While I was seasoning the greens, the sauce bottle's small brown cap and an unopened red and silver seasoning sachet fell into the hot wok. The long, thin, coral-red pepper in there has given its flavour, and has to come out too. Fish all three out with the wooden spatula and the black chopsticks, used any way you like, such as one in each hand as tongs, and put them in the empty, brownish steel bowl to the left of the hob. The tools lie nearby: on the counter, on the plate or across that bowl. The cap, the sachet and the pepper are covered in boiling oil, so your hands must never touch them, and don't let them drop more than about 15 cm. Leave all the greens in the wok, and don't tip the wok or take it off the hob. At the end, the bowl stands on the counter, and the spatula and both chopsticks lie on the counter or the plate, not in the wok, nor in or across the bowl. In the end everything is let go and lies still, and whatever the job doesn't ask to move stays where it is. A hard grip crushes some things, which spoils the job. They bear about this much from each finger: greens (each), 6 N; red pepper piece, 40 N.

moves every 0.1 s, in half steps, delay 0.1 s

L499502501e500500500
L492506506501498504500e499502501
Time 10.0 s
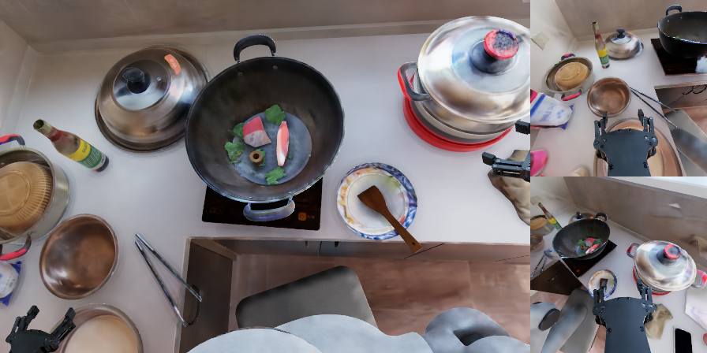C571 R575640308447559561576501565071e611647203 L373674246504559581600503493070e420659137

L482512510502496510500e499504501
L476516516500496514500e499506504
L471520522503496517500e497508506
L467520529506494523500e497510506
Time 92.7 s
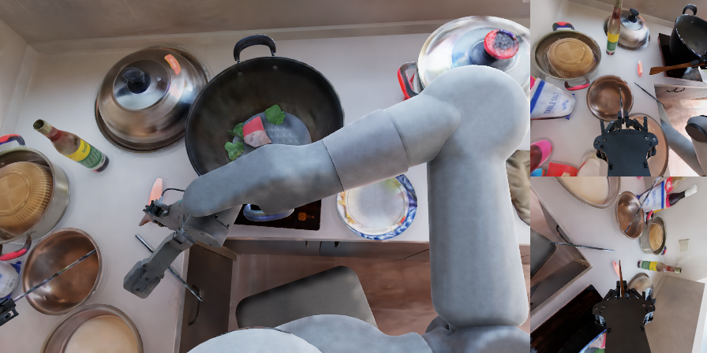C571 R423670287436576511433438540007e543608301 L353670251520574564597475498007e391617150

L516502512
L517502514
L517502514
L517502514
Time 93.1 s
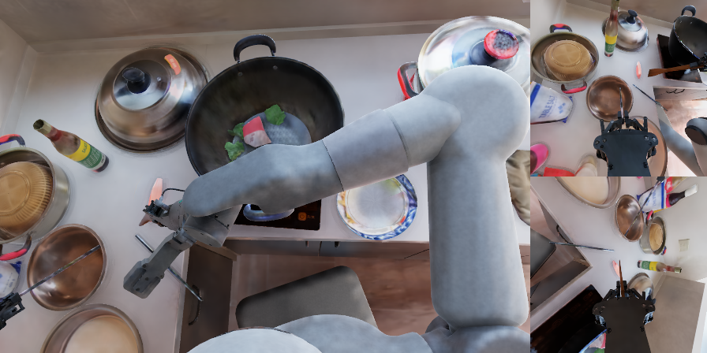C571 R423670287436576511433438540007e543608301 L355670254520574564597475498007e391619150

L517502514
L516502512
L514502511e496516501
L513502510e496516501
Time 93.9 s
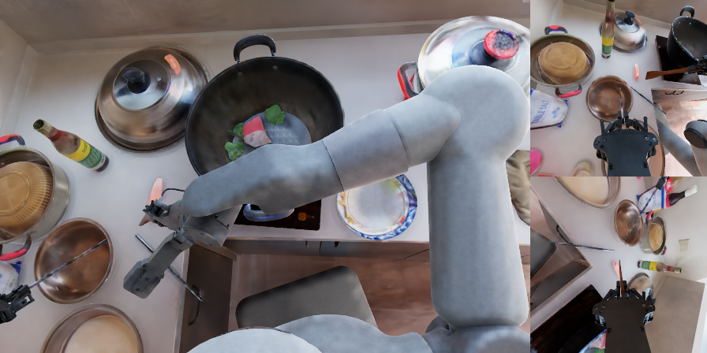C571 R423670287436576511433438540007e543608301 L359670257520574564597475498007e390621150

L510502507
L509502505
L509502505
L509502505
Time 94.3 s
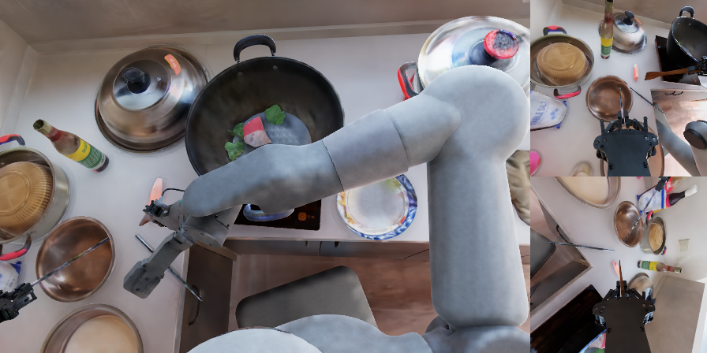C571 R423670287436576511433438540007e543608301 L360670258520574564597475498007e390621150

L510502507
L510502507
L510502507
L510502507
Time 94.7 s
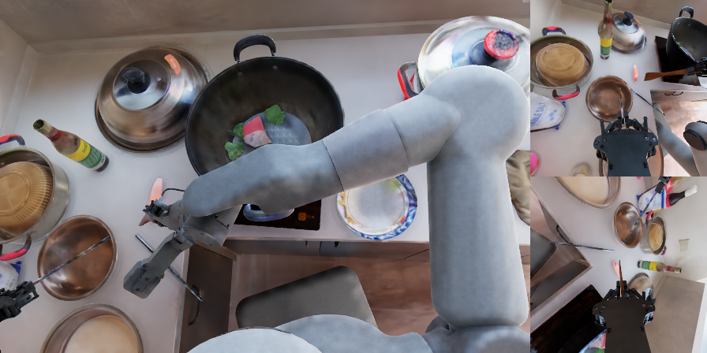C571 R423670287436576511433438540007e543608301 L361670259520574564597475498007e390622150

L510502507
L510502507
L509502505
L506502503
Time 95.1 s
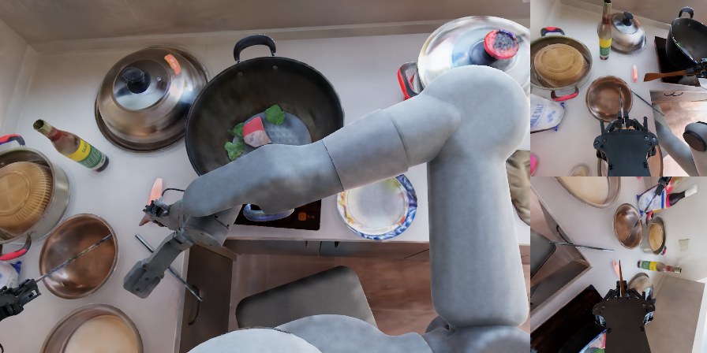C571 R423670287436576511433438540007e543608301 L362670260520574564597475498007e390622150

L504504501
L504504501
L504502501
L504500501
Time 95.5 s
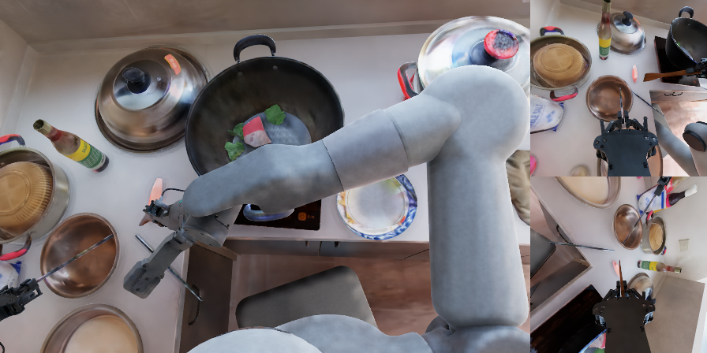C571 R423670287436576511433438540007e543608301 L362670260521574564597475497007e390622150

hold
hold
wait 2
R499500504500500497495 L496490496
R500500508 L489480492
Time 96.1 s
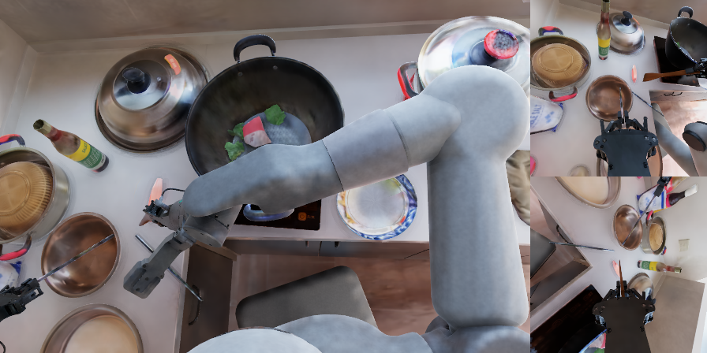C571 R424670287436576511433438540007e543607301 L363670260521574564597475497007e390622150

R499500510500498497495 L483474489
R500502506 L489484492
R499500510 L491482495
R499502510501498499495 L493476493
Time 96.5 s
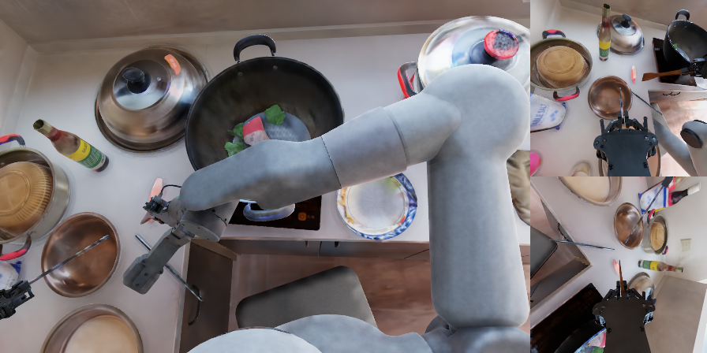C571 R424670289437577510432439540007e542607301 L361666258522574564597475497007e390621150

R499502513501498496495 L490470493
R500502508 L493482496
R499500507 L496480499
R499502507501496499495 L500476503
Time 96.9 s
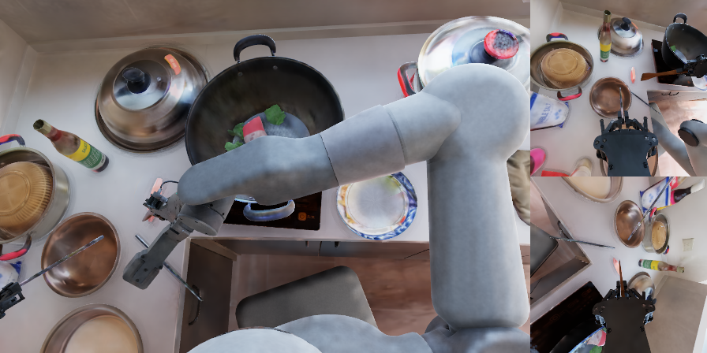C571 R424671290439578510430440539007e542606300 L361661258521574564597475497007e390621151

R499502510 L501470504
R500500508 L500480503
R500502508500500497495 L503482506501504504494
R499502510 L510480510502506507494
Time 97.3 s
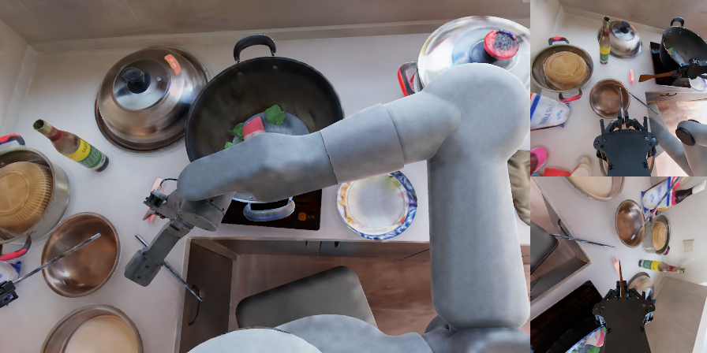C571 R424671292439579509429441538007e542606300 L361657258521574564597476496007e389621151

R499502510500498497495 L516476512502508507494
R500502506 L511482508500506506494e500484503
R499502507 L514488511502506507494e500484503
R499502507501498499495 L516492512502508507494
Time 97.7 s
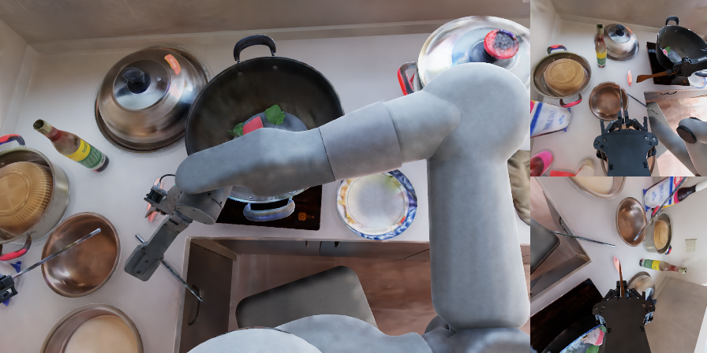C571 R424671293440580509428442538007e542605300 L364653261521574564598480492007e389620152

R497504509500496497495 L520488517502508507494
R499502507 L514490514502506507494
R499502507 L516494515502506507494
R499504507500498497495 L519496518503508508494
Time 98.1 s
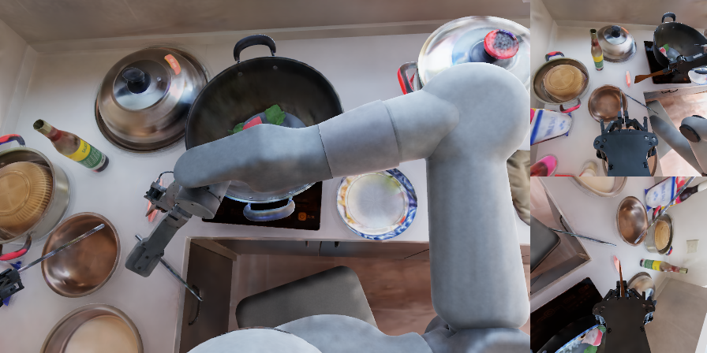C571 R424672294441580508427443536007e541605300 L368651264520575563598485487007e388619153

R499504510 L522498521503510508494
R499502507501498499495 L514498517502506507494
R500504506 L514500517502506507494
R499504507501498496495 L517502519503508508494
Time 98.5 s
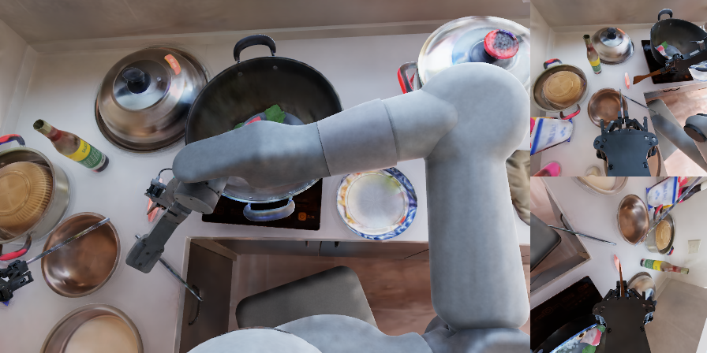C571 R424672296442581507426443535007e541605300 L371652267520575563598490481007e386620155

R497504509 L520504522503510508494
R497502506 L513504515502506507494
R500504506501498499495 L513506515502506507494e497492506
R499506507 L515508520502508507494e496492507
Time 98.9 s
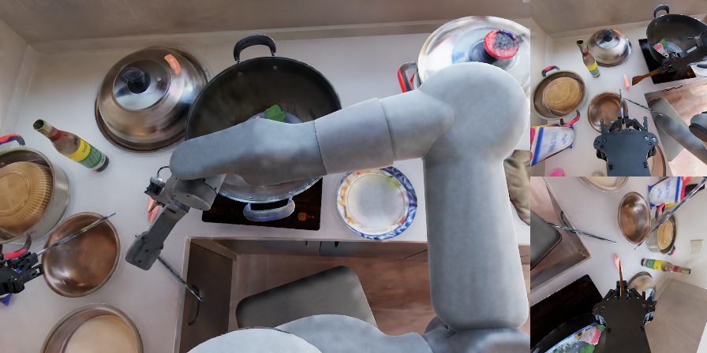C571 R423673297443582507424445534007e540605300 L375652271519575564597495476007e385621156

R497506509500498497495 L517512519502508507494
R499504504 L512508514502506507494
R499504504500498497495 L512510514500506506494
R500506506 L513512518502508507494
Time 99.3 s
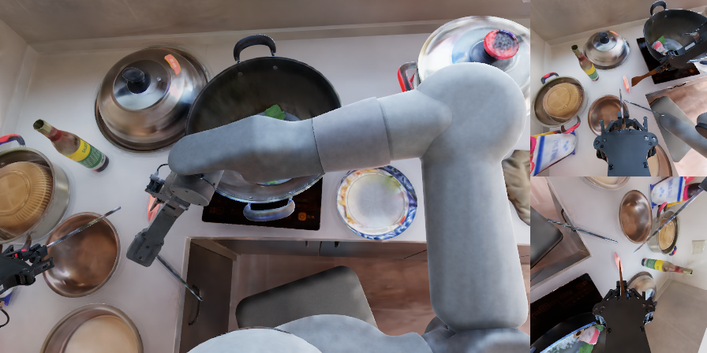C571 R423674298444583506423446533007e539605300 L377654274519575563596500472007e384620158

R499506507500498497495 L516514521503510508494
R499506504 L510512513503506506494
R497506506501498499495 L510512513500506506494
R499506504 L512514514500506506494
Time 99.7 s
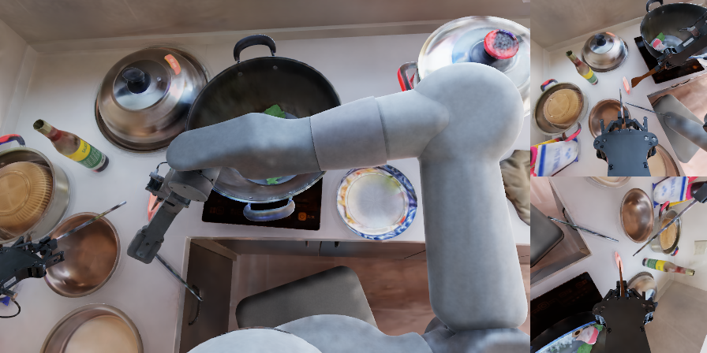C571 R423674300445583506422447532007e539605300 L380657278519575563594505467007e383621160

R499506504500498497495 L514514517502508507494
R499506504 L510514513502508507494
R499506504500498497495 L510512513501506504494
R499506504 L509512511501504504494
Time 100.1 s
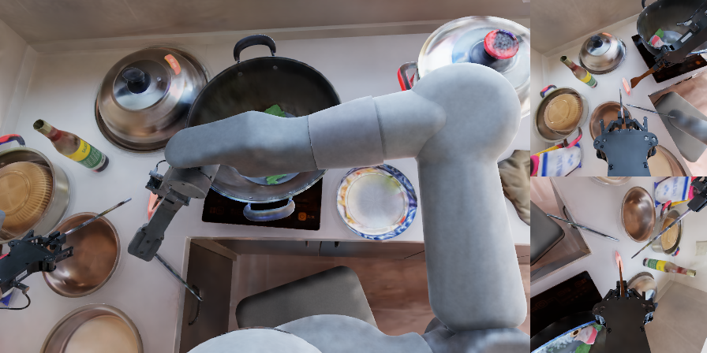C571 R423675301446584505421448532007e538605300 L382659281519575563592509462007e381621162

R499506504 L507512510500504506494
R500506503501498499495 L506510508500506506494
R499506501 L506508508501506504494
R499504501 L507508507
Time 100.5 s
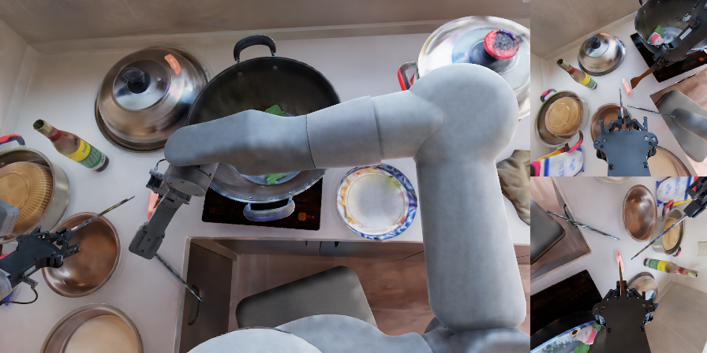C571 R423676301447585505420448531007e538605300 L384661282518575563591512460007e381622163

L506508506500502503494
R499504501499498499495 L506506506
R500504503 L503506506500502503494
R500504503 L501506504500504503494
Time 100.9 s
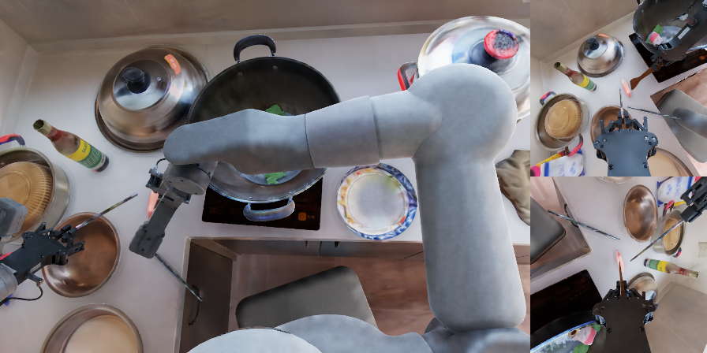C571 R423676302447585505420449530007e537605300 L385662284518575563590514458007e380622164

L501506504
R499502501 L503506503501502501494
R499504501 L501506504
L501506501500502503494
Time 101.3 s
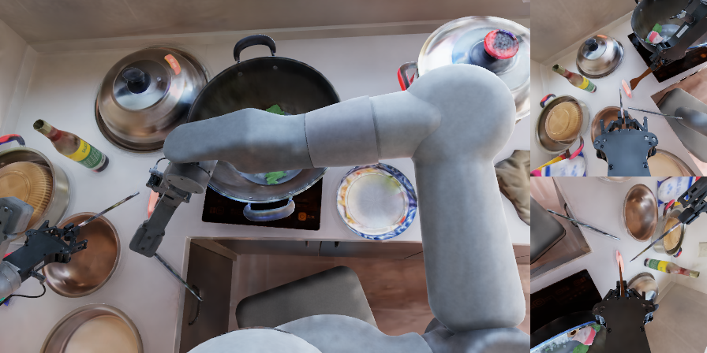C571 R423677302447585504420449530007e537605300 L386663285518575564589515456007e380622165

R500502503500498497495 L500504503
L503504503
L503504503500502503494
R499500501 L503504503
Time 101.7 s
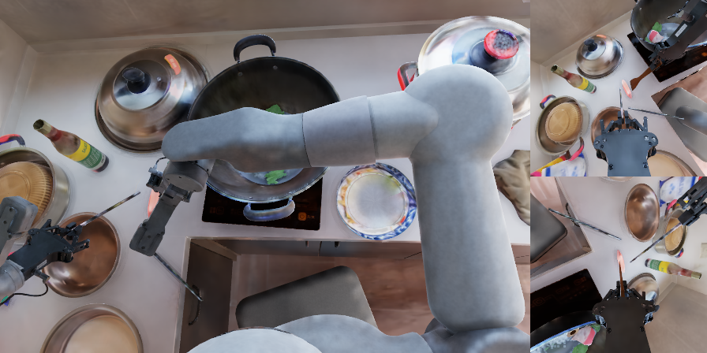C571 R423677302448586504419450530007e536605300 L386664285518575563588517456007e379623165

L501504504
R499502501 L501504504501502501494
R500502503 L501504504
L500504503500502503494
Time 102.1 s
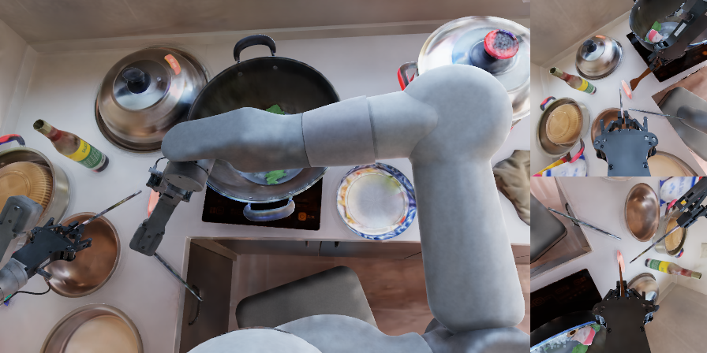C571 R423677302448586504419450529007e536605300 L387664286518575564587517455007e379623166

hold
hold
hold
hold
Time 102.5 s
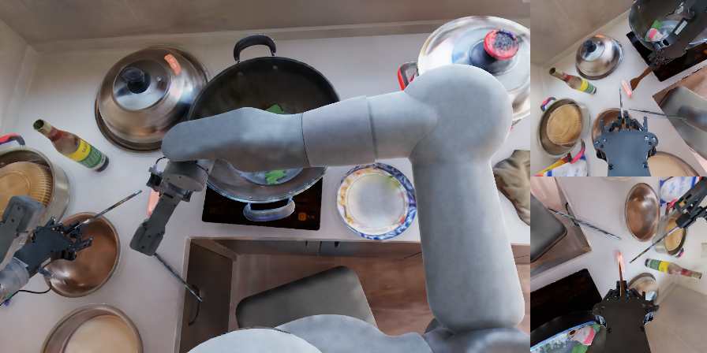C571 R423677302448586504419450529007e536606300 L387665286518575563587518454007e379623166

R500512503500496500495 L503512500
R501524504500490500495 L504522499
R503520503499494499495 L503520494
R503516503 L499518496
R503518500 L499520499
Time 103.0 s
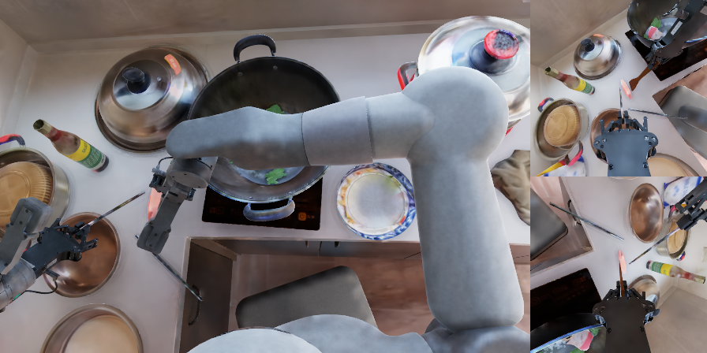C571 R423681303448586502418450526007e536608300 L387668286518575564587519454007e379623165

R501524499 L499526499
R500526497 L499526499
R501524496 L499524499
R501520496 L500520497
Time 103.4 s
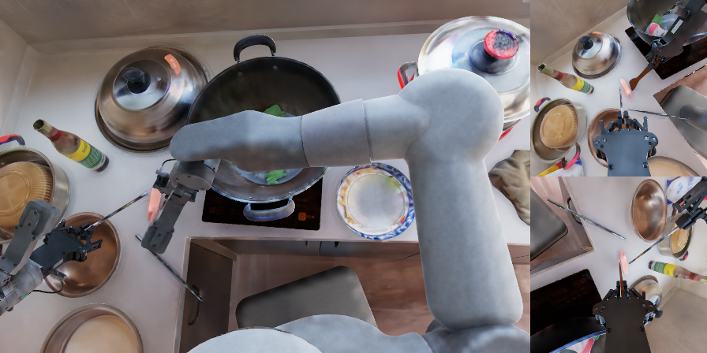C571 R423685303448586502418450526007e536609301 L387672286518575564587519454007e379622165

R496512493500506500495 L504512499
R490506490500510500495 L507504498
R487502482500512500495 L510502501
R486500483500512500495 L509500503
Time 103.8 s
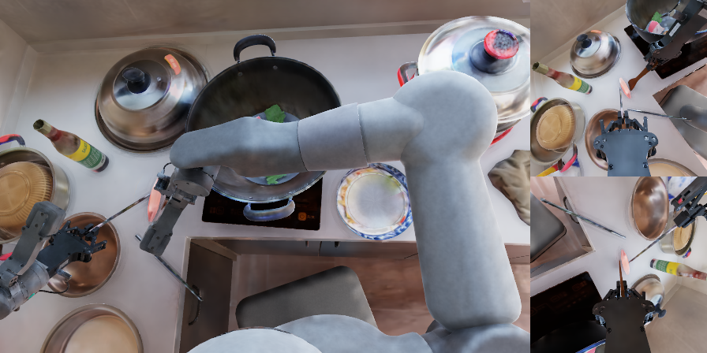C571 R422687303449586506420450532007e534610300 L389674286518575563587518454007e379622165

R487500485499508499495 L514500500
R490498490499506499495 L517500497
R491498495500506500495 L517500494
R493498496499506501495e496512501 L515500493
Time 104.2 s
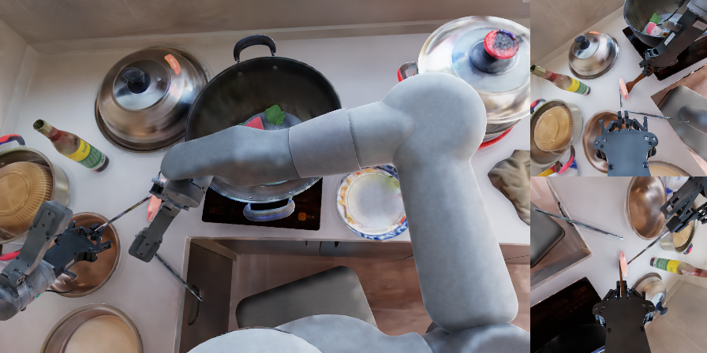C571 R420687301450586509421450536007e532611300 L392674286518575564587519454007e379622165

R491498495499506501495e496514501 L517500491
R491498495 L520502491
R491496497 L514502494
R494496500 L510502496
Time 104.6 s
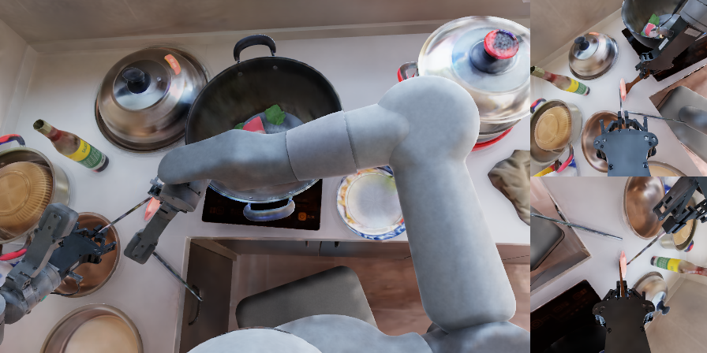C571 R419687301450586509422451539007e531612300 L394674285517575564587520454007e380622164

R496492499 L508498497
R497486500 L507494498
R497478500 L507484498
R496470501 L507478498
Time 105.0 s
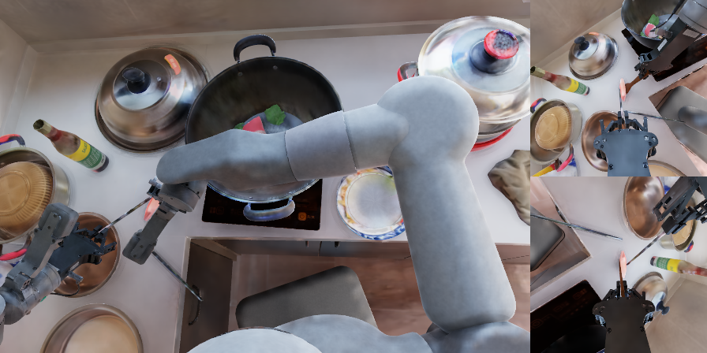C571 R419686300450586509422451539007e531611300 L394673285516575564587519455007e380622164

R496466501 L504476499
R496466501 L506476500
R496466504 L506476500
R496468504 L506474500
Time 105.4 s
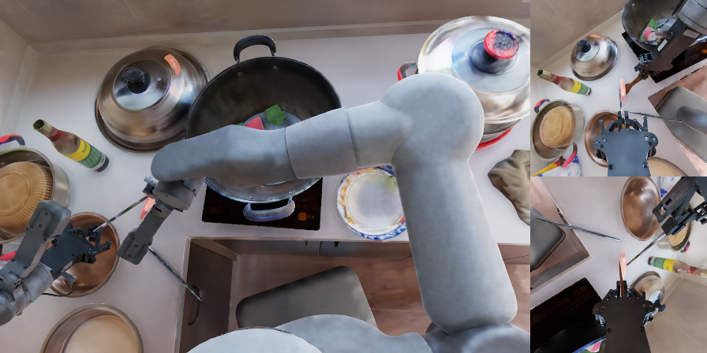C571 R419681300450586509422451539007e531609300 L394667285517575564587519454007e380622164

R496476504 L506484500
R497486503 L506496500
R497492503 L506502497
R497494503 L506502497
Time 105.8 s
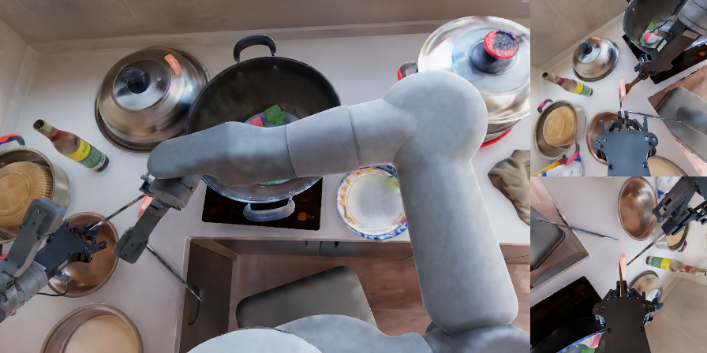C571 R419679300450586509422451539007e531608299 L394665285517575564587519454007e380623164

R497494503 L504502499
R497494503 L506502497
R497494503 L504502499
R499494501 L504502499
R499496501 L504502499
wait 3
R499492499499504504495 L503488500499506504494
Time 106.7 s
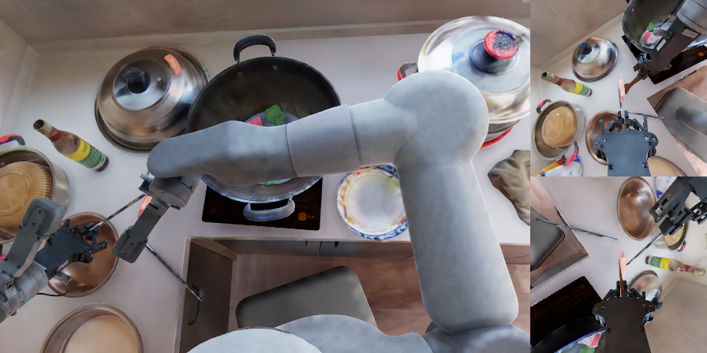C571 R419678301450586509422450539007e532608299 L394665285517575564587519454007e379623165

R500484497497506509495 L503478500497510509494
R503486497496504507495 L499476504499508510493
R504488496496504507495 L500474506499506510493
R501486493496504510495 L499470504497508511493
